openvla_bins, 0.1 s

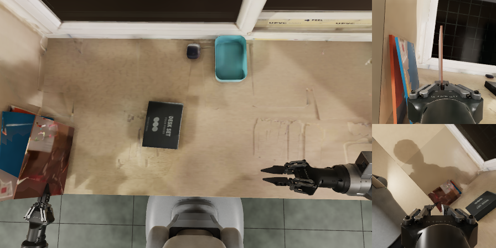R 209 132 617, -100 -5 4, 6 -65 75, 25. L -466 207 791, 12 -98 16, 98 8 -20, 4. Camera 905, -4 -12 -99

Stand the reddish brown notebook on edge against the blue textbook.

128 128 128 128 128 128 64 122 129 131 128 125 123 0
